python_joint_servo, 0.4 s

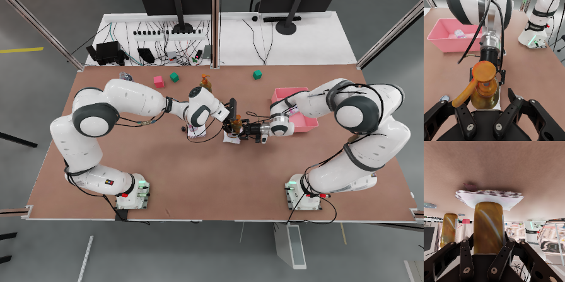R joints 5 23 25 -146 123 124 5, 351 -116 91, 13 94 -33, -99 13 -2, 70. L joints -16 31 -47 -116 -14 165 55, 336 -109 189, -8 -60 -79, -100 9 3, 89. Camera -96 14 1051, 36 1 -93, 0 -100 -1
right.servo_j([0.081, 0.408, 0.435, -2.543, 2.142, 2.165, 0.086])
right.gripper.move(0.070)
left.servo_j([-0.278, 0.537, -0.813, -2.031, -0.240, 2.881, 0.956])
left.gripper.move(0.089)

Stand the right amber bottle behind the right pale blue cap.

right.gripper.move(0.029)
left.servo_j([-0.284, 0.578, -0.800, -1.991, -0.219, 2.887, 0.986])
left.gripper.move(0.085)
